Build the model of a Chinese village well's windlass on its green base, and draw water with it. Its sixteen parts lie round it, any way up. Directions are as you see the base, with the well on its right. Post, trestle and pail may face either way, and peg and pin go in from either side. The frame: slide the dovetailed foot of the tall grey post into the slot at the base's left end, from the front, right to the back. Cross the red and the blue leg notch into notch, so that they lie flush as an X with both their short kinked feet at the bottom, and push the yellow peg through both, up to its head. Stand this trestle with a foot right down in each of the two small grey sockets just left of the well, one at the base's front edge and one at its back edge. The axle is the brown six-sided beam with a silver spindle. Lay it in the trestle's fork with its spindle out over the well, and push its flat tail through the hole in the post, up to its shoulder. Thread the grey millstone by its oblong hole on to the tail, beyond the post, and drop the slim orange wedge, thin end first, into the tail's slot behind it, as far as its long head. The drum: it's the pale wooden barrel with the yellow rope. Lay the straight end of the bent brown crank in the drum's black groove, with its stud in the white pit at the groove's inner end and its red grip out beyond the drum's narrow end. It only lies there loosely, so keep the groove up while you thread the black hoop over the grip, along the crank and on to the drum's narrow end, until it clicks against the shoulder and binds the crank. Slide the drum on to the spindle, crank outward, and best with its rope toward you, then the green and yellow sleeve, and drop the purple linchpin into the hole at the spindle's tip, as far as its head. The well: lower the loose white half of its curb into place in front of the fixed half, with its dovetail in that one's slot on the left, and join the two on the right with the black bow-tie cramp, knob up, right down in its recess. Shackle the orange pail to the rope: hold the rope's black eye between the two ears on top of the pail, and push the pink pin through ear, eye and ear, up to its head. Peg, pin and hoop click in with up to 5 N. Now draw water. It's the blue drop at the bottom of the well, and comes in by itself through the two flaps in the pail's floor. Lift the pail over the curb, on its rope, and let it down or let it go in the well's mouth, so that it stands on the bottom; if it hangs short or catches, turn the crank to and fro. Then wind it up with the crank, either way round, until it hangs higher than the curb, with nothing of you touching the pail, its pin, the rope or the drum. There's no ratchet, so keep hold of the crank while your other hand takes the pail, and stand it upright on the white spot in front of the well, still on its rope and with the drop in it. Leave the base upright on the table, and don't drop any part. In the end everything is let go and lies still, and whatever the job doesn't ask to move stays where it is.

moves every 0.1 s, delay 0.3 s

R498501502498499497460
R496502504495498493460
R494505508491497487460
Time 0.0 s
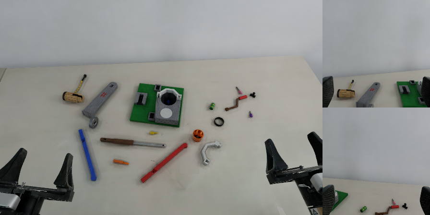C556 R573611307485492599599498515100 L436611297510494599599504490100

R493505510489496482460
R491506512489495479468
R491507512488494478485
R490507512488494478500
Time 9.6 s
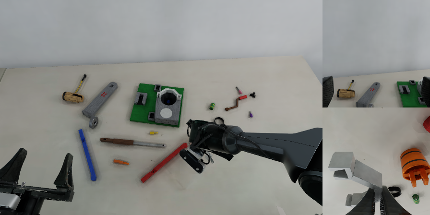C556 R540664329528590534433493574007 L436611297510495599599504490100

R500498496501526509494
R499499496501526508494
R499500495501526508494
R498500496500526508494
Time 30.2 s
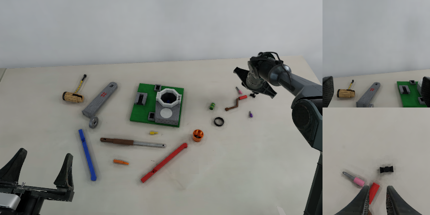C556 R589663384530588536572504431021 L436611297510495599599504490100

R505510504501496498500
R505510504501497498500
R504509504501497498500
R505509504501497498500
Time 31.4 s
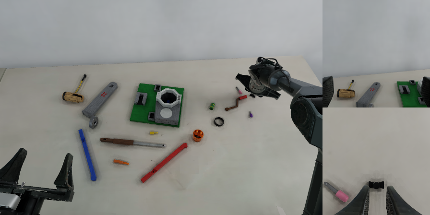C556 R594669386533586538578498437021 L436611297510495599599504490100

hold
hold
hold
R501506501
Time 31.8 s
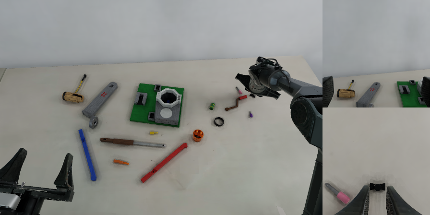C556 R594669387533586539578498438021 L436611297510495599599504490100

R502510501
R502512501
R502509501
R502507502
R502506503
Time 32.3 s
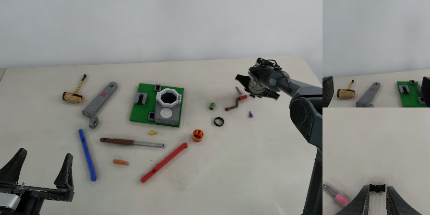C556 R594672387533586539578498438021 L436611297510495599599504490100

R503506504
R503505506
R502502506
R501498506
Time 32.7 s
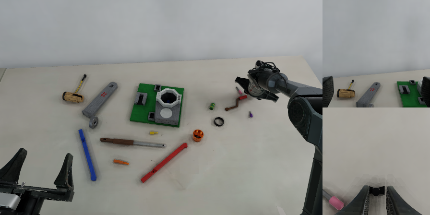C556 R595674387533586538578498438021 L436611297510495599599504490100

R500498504
R500498504
R500498504
R500498503
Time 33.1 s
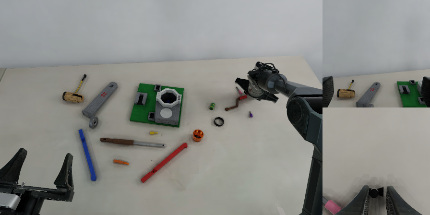C556 R596676387533586538578498438021 L436611297510495599599504490100

R500498502
R500498502
R500498502
hold
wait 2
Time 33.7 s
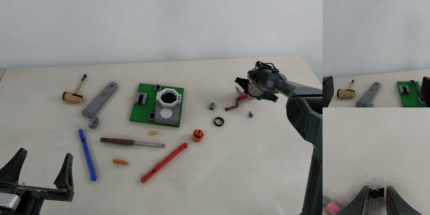C556 R596676388533586539578498438021 L436611297510495599599504490100

hold
R500500499500500500479
R500499500500500500479
R500500500500500500493
R500500499500500500493
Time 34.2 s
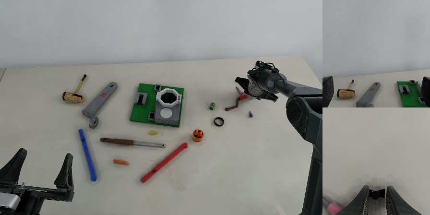C556 R596676388533586539578498438015 L436611297510495599599504490100

R500500499500500500493
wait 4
R499490499
R499480499
R493466499497495499493
R486456499495491499493
R477461501493485500493
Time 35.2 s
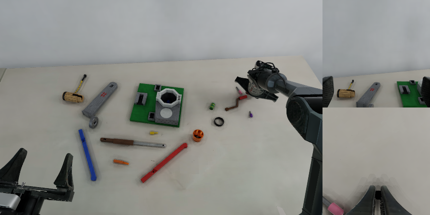C556 R596675388533586539578498438008 L436611297510495599599504490100

R468470500492480500493
R463484500491477501493
R462492499491476501493
R463495499492476501493
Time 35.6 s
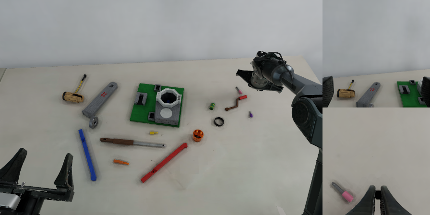C556 R593663388530587538584495446008 L436611297510495599599504490100

R463496499492476501493
R462497499493475502493
R461497499493475502493
R461499498494475502493
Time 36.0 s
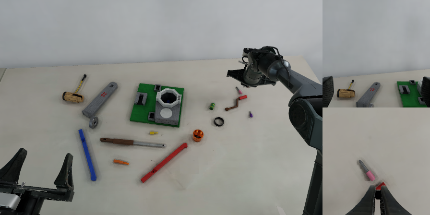C556 R582660388520591536595491470008 L436611297510495599599504490100

R461499497494475502493
R461499497495475503493
R461498496496474503493
R461497495497474504493
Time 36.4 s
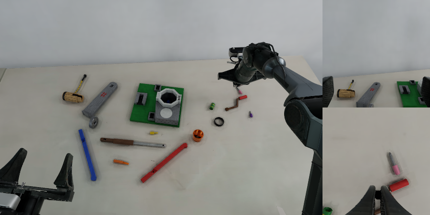C556 R571659388509593534600491497008 L436611297510495599599504490100

R460497495497474504493
R460496495498474504493
R460495495498474504493
R460494494499474504493
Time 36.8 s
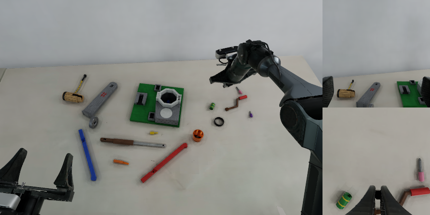C556 R560658386498595532597494525008 L436611297510495599599504490100

R460494493499475504493
R460493492500475505493
R460493492501474505493
R461492491502474505493
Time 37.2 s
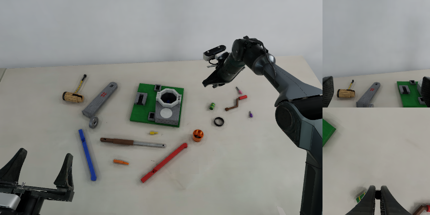C556 R549656385486595528587498550008 L436611297510495599599504490100

R461491491502474505493
R461491490502474506493
R461490489503474506493
R462491488504475506493
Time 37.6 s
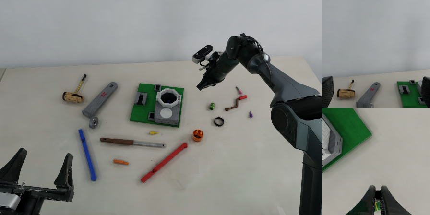C556 R538653383475594524570501571008 L436611297510495599599504490100

R462491488504475507493
R463494488504475507493
R463497488504475507493
R473499491503482505493
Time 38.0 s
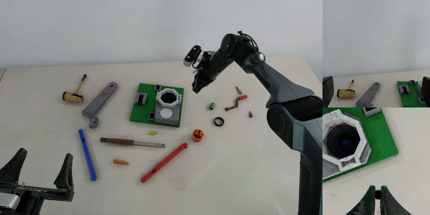C556 R528651380464591519548501587008 L436611297510495599599504490100

R478506492502486504493
R481511494501488504493
R482513495501489504493
R484513496501491504493
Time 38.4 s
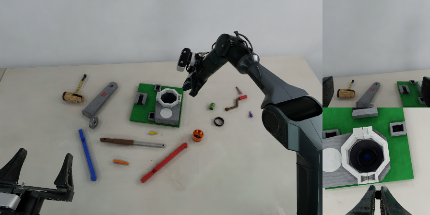C556 R519650376454588513526499596008 L436611297510495599599504490100

R487511497501494503493
R490510497500496502493
R492511497
R492511497
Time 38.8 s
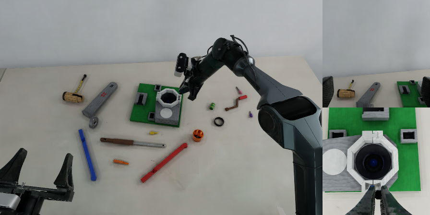C556 R516653376451587510518498598008 L436611297510495599599504490100

R492511497
R492510497
R493507497
R493504497
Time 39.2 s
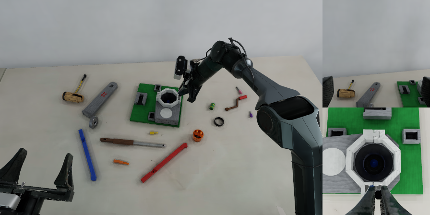C556 R516656375451587510516498599008 L436611297510495599599504490100

R493503497
R493502497
R493502497
R494502498
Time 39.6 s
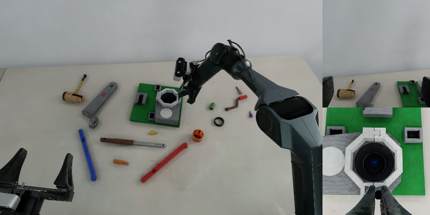C556 R516658375451587510516498599008 L436611297510495599599504490100

R496502499
hold
hold
hold
